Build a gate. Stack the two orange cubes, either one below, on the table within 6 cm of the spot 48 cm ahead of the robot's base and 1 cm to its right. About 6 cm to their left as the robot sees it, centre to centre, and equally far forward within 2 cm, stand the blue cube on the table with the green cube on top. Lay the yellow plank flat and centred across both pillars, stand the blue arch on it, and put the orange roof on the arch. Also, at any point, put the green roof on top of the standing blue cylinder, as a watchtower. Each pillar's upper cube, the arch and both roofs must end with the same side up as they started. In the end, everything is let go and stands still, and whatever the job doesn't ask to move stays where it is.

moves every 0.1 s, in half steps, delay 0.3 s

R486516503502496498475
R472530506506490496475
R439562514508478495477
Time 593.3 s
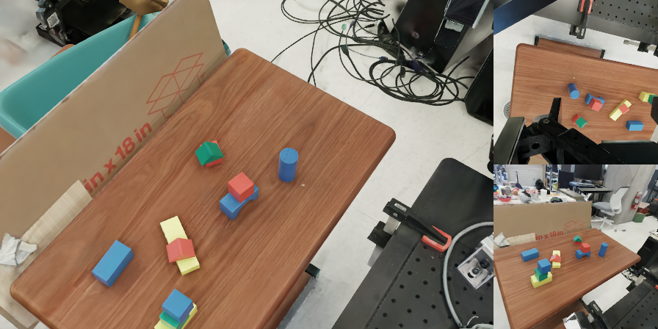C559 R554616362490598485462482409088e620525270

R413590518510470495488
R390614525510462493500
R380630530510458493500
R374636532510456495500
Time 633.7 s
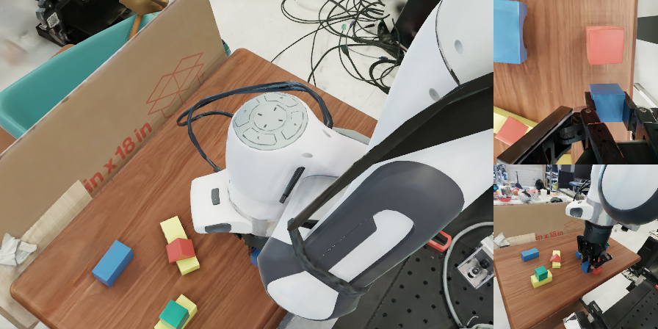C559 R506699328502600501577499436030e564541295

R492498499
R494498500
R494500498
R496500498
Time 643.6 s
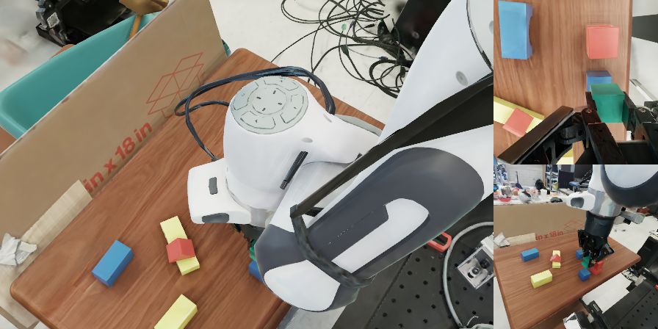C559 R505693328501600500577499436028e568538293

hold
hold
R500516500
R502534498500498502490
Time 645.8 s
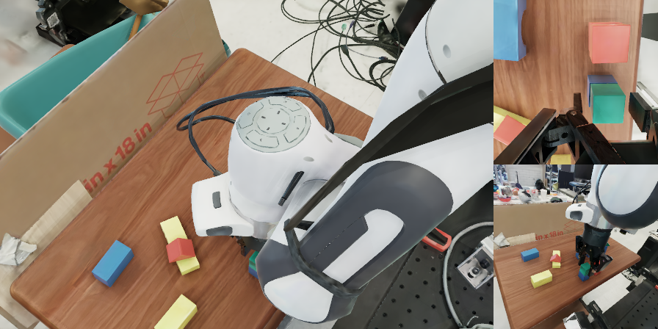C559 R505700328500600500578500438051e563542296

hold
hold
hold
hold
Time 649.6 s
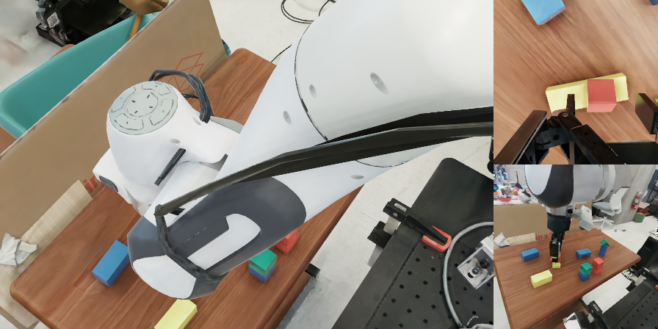C559 R476704334502600500523499403063e548556295

R494498500
hold
R498500498500498502460
R500502498498498502460
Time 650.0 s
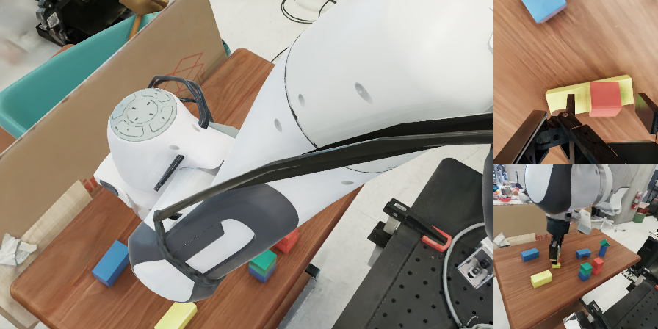C559 R475705335501600500523500403063e547557295

R502502498498498500460
R502502498498498500460
R504502500498498500460
R504502502500500500469
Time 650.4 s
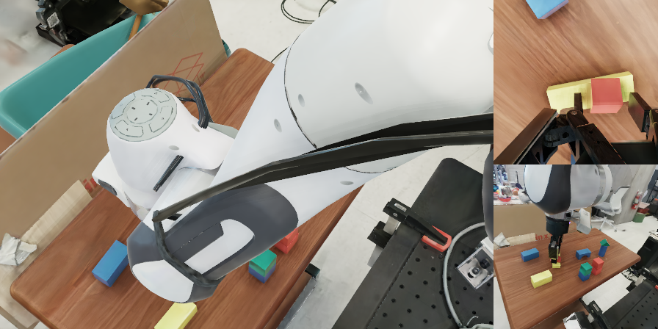C559 R474705334501600500523500403036e547557295

R504502502500500500472
R504502502500500500472
R504502502500500500472
R504502500
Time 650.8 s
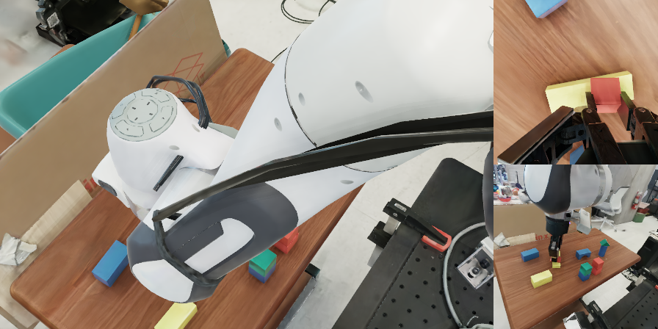C559 R474705335500600500523500403028e548556295

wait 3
R519470489498500498490
R533440480498500496490
R566424448
R592414416
R609436391
R614462377
R587498399504502502490
R559526428
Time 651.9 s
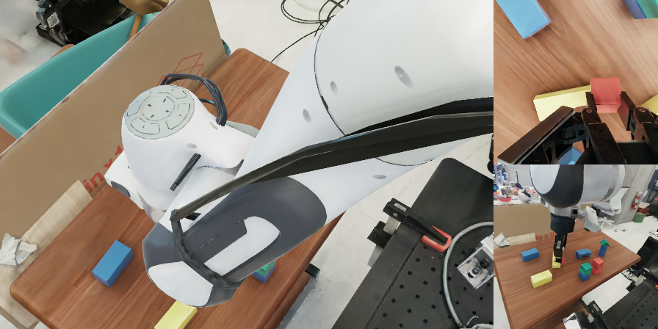C559 R483699328502600498524498403028e552550292

R531522462
R511510485
R498498496
R492492497
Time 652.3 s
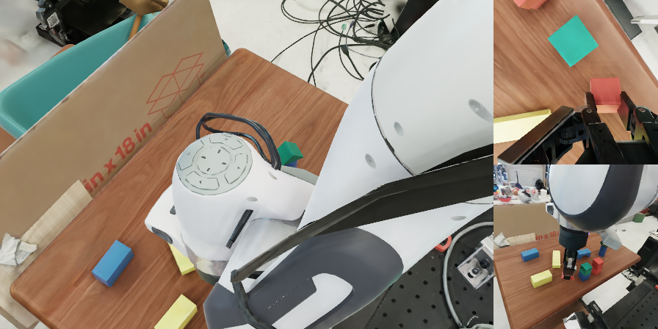C559 R495702315501600499525498403028e557544288

R494492498
R496492498
R498492500
R500492504
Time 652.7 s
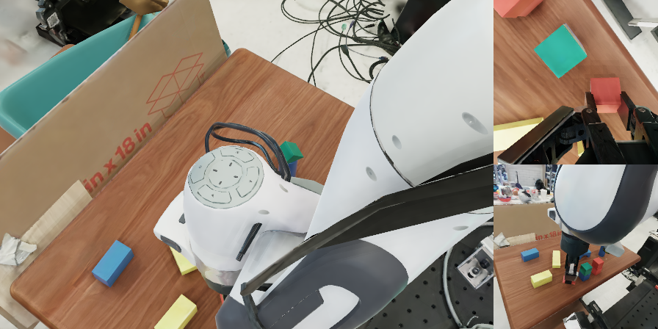C559 R495702314501600499524499403028e556545288

R500494504
R502496504
hold
hold
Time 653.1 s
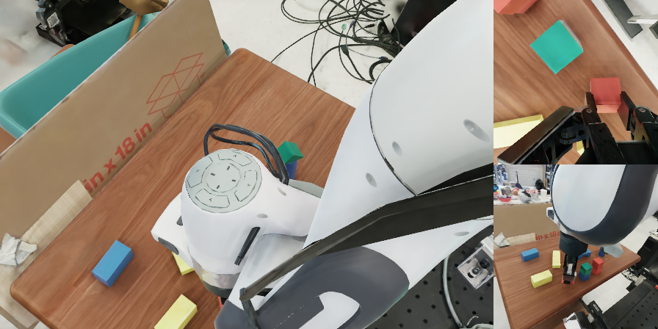C559 R494702314500600500523500403028e556545287

hold
hold
hold
hold
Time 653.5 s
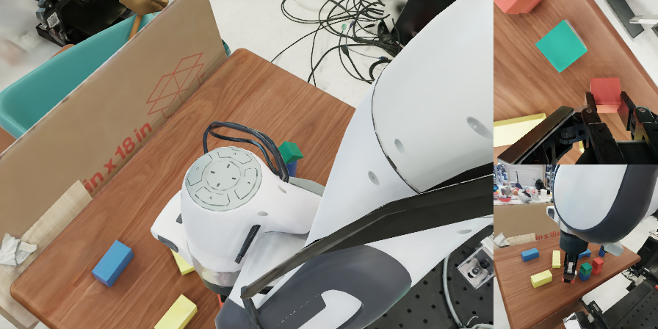C559 R494701314501600500524500403028e556544287

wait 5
R498516498
R496534498500502500490
R496544498
R494552498
R488546499
R484536503
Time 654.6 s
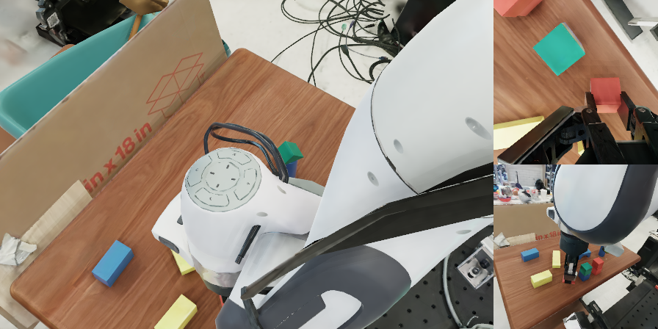C559 R496703314502600500523499403028e555545287

R482526503
R482518503
R482516503
R482516503
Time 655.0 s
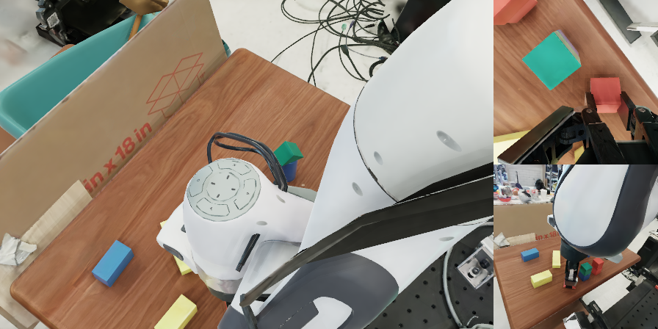C559 R496706314503600500523499403028e553547288

R486516501
R492514501
R496508502498502502523
R498502502498502502523
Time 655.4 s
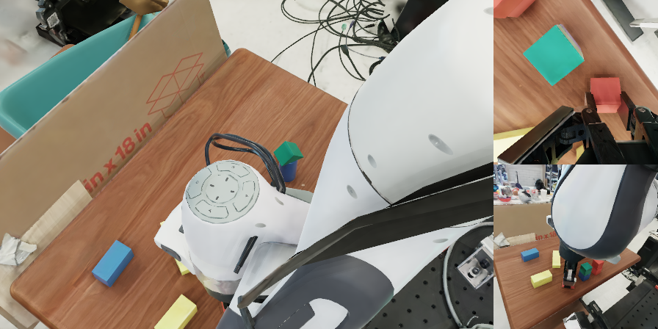C559 R495707314502600500523500403028e553548288

R500500502498502502523
R502500500498502500516
R502498500500500500506
hold
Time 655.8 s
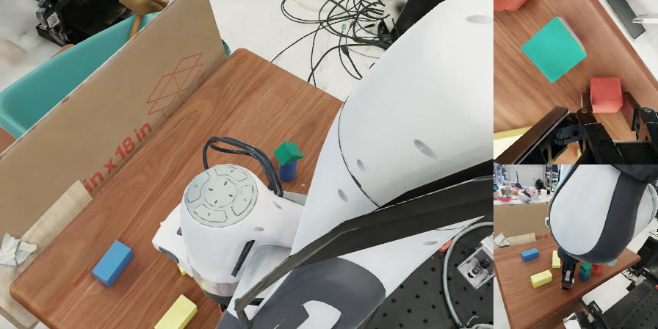C559 R494708314501600500523500403045e552549289

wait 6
R510464495498500498500
R521430491498502496500
R505410510498534496500
R492400530498568496500
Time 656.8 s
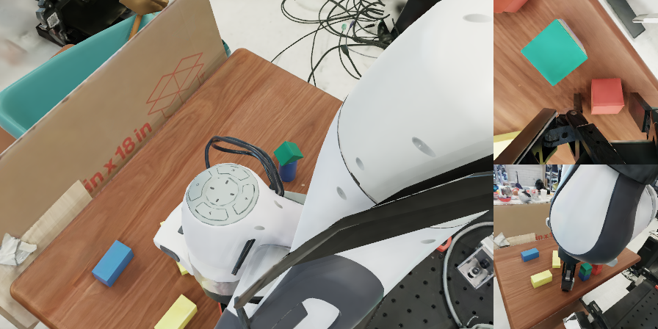C559 R494708314500600500522500402051e553548288

R475416550500598496513
R460438562500616496513
R452468567500624494511
R445492569498628494500
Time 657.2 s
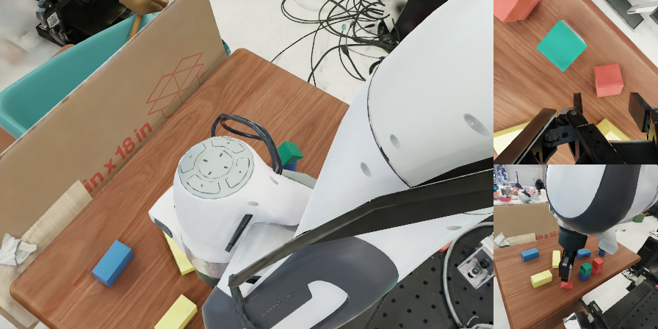C559 R491697318500600499497499400053e556544286

R437522574500626494500
R431546578500622494500
R437570568502598494500
R446584557502572494500
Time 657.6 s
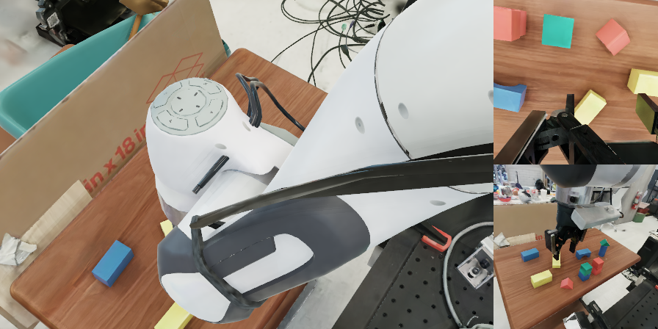C559 R483690328498600498438498422064e555545285

R465570538502544494500
R480550523500526494500
R491526515500514494500
R497510512500510496500
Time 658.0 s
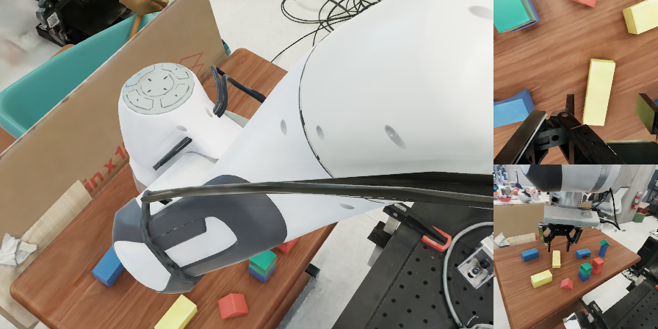C559 R475698336498600499412498453064e547553285

R501504508500508496500
R506504506500506494500
R506504504500504494500
R504506502
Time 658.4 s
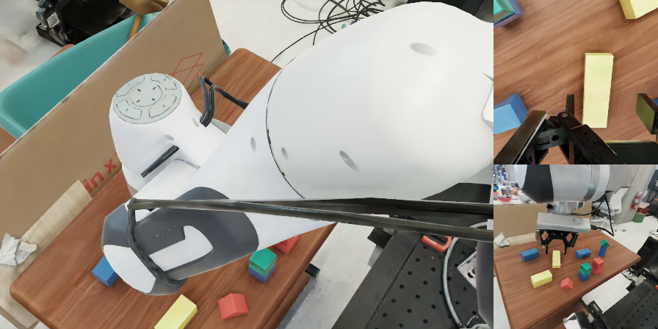C559 R473701337498600500410498457064e544557286

R502506502
R502504500
hold
hold
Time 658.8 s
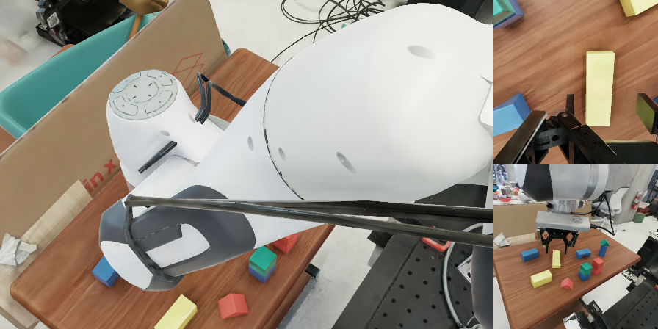C559 R474702337500600499409500459064e543558286

R502498502
R502498502
hold
hold
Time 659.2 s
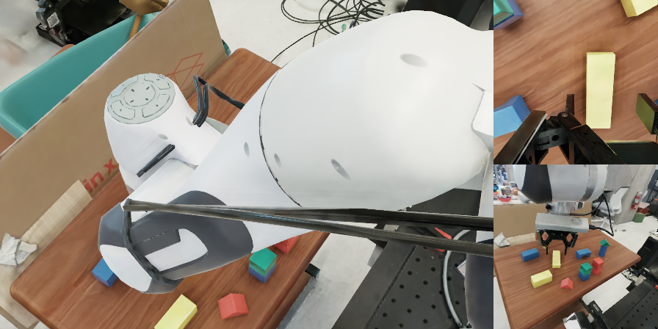C559 R474702338500600500409500459064e543558285

hold
hold
R502516500
R502534502
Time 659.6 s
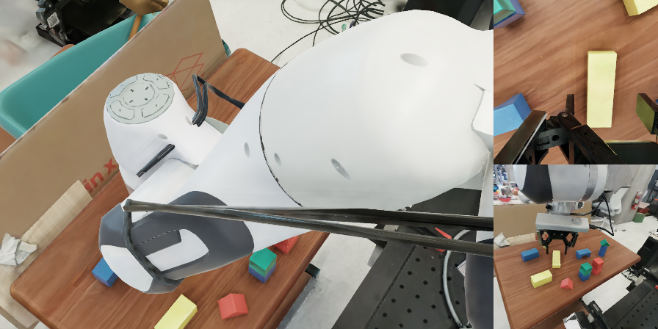C559 R474702338501600500409501459064e542559286

R502544502
R498548502
R492538503
R488524503500500506500
R486514503499500508500
R486506503499502508500
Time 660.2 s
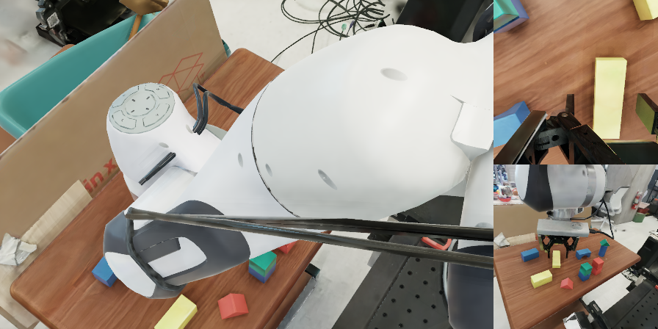C559 R476707338503600500409503458064e541561286

R486504503497502508500
R488504503497502508500
R490504501498500506460
R494504500500500504460
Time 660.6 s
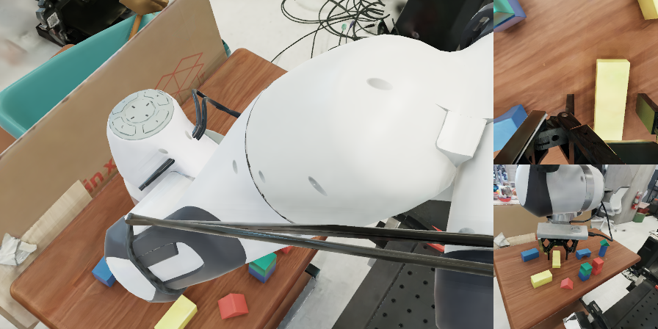C559 R475708338502600500409502458064e541562287

R496504500500498502460
R498504498500498502460
R500502498500498500460
R502500500500498500468
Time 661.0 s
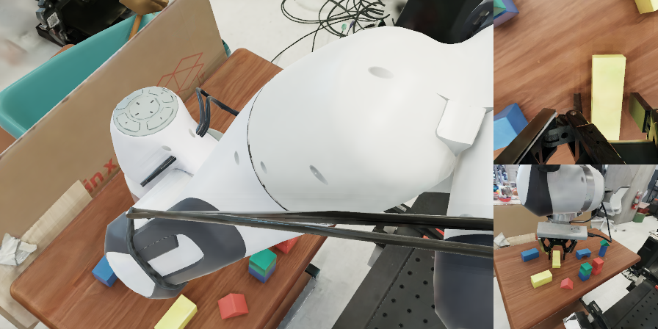C559 R474708338500600500409500459042e541562287

R502500500500498500472
R502500500500500500472
R502500500500500500472
hold
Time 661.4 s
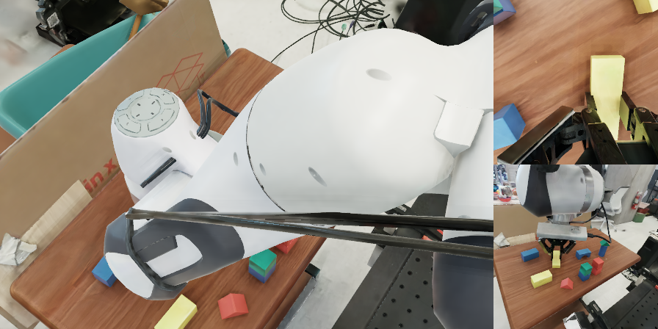C559 R474709338500600500409500458029e541562287

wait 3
R514468493498500498490
R527434488498498496490
R545402485498468496490
R563374480498438496490
R584376475496406496490
R598388472496388494490
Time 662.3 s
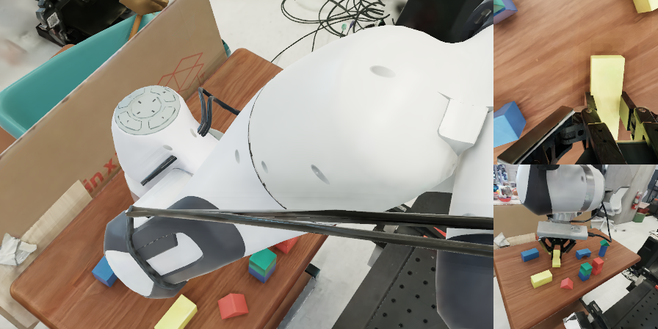C559 R475704339499600500413499451029e544557287

R608412471496378494490
R610430471496374496490
R606446471496370498490
R602452475496370498490
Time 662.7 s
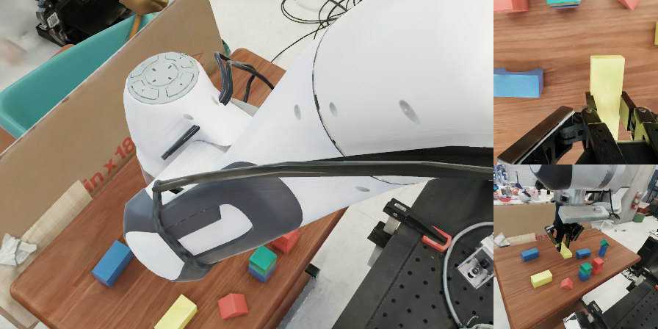C559 R483692338500600500445500417029e553548287

R598458478498368500490
R594462478500368502490
R585474484500372504490
R579484487502376504490
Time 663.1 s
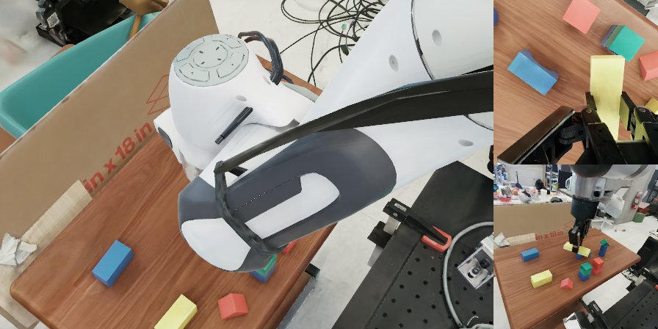C559 R497687335503600498517497402029e565539290

R561496492504400504490
R544506497504420504490
R526502496504450502490
R516496497504472502490
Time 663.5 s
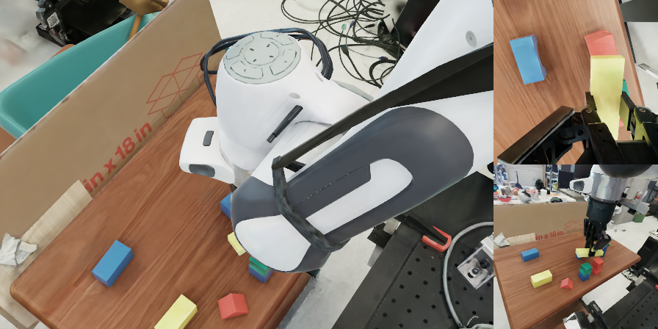C559 R506686334502600498565497424029e570536291

R508492499504486500490
R506490498504492500490
R506488498504494500490
R506488498
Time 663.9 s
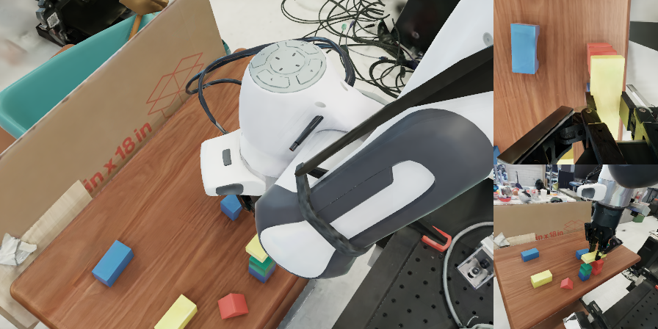C559 R509688334501600499579499438029e572536292

R508490499
R506490498
R504492498
R502494498
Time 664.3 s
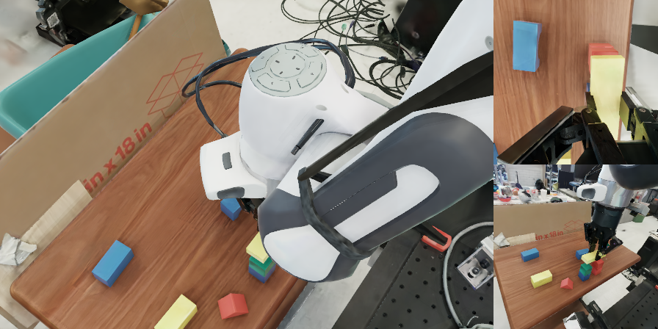C559 R509688334501600500581499441029e572535292

hold
hold
hold
hold
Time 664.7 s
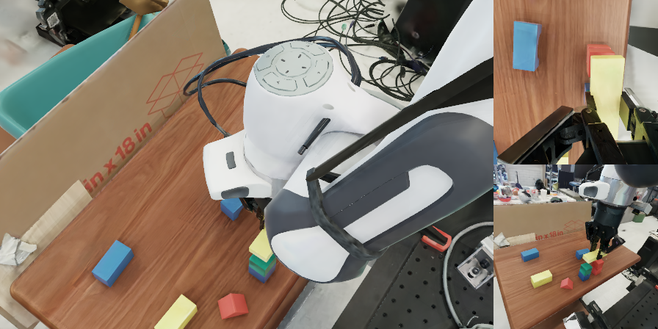C559 R510686333500600500581500441029e573535291

hold
hold
hold
hold
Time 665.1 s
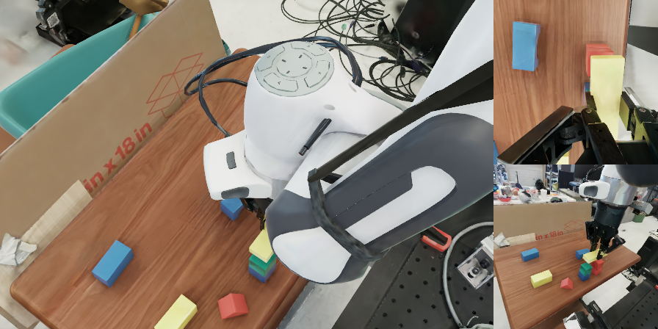C559 R510686333500600500580500440029e573535291

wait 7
R500520500
R500536498
R500544498
R498548500
R496534502
R494520504
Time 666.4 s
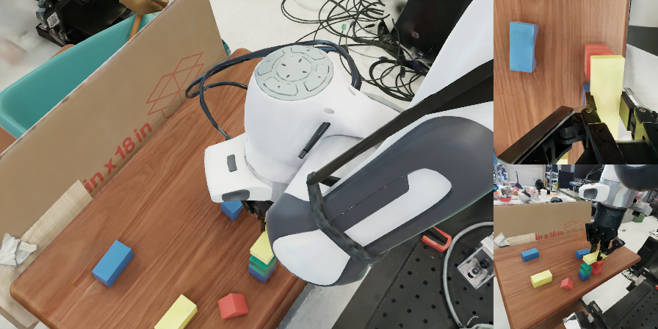C559 R510689333501600500580499440029e572536292

R492508505
R490500507
R490498505
R494500506
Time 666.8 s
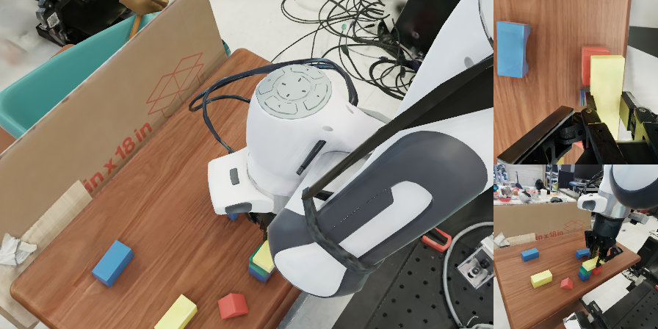C559 R511694332501600500580499441029e569538294

R496502502
hold
R500502500500500500524
R500502500500500500524
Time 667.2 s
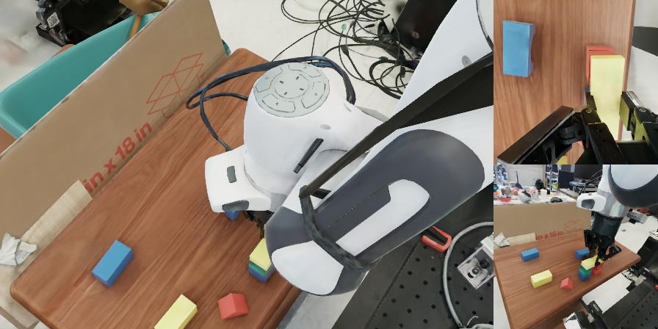C559 R510693333501600500580500441029e569538294

R500500500500500500524
R500500500500500500516
R500500500500500500507
hold
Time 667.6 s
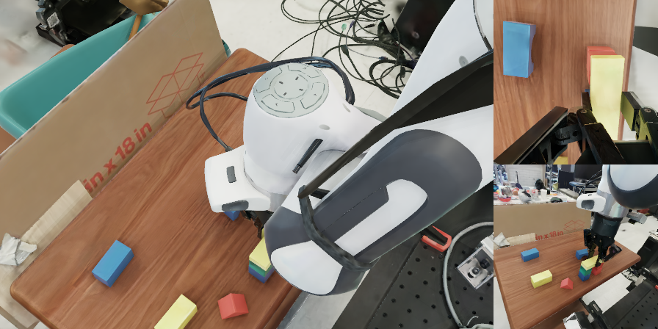C559 R510694333501600500580500441045e569538294

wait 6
R510472495498500498500
R519444489
R503422514496506496500
R489406541496510496500
R469432580498516498511
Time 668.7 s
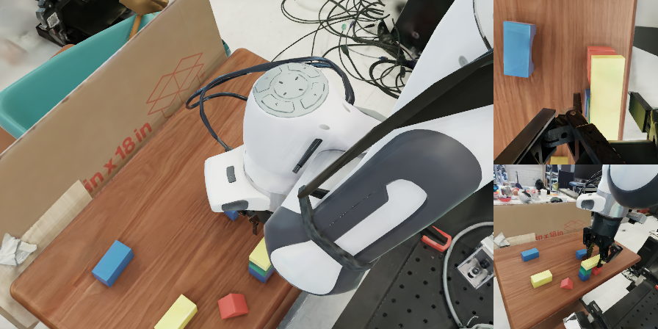C559 R510692333501600500580500440052e570537293

R453466609498522498511
R449528609498522498509
R447582599496518498500
R455608569496512496500
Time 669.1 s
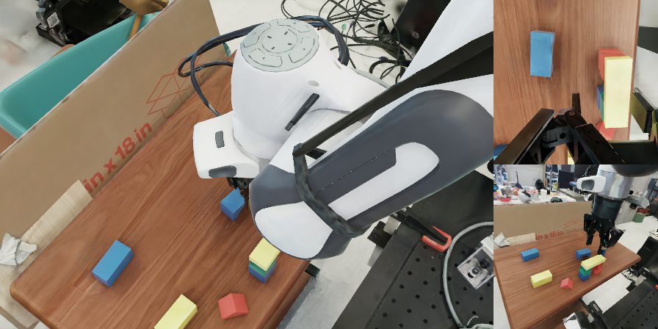C559 R505682343500600501577501436063e571537294

R463614546498508498500
R470580526
R479542513
R486510507
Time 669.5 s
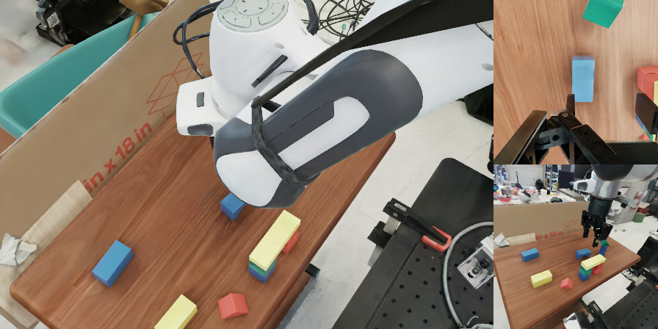C559 R500693355501600500571500430063e565544301

R488492503
R492488501
R494490498
R498492496
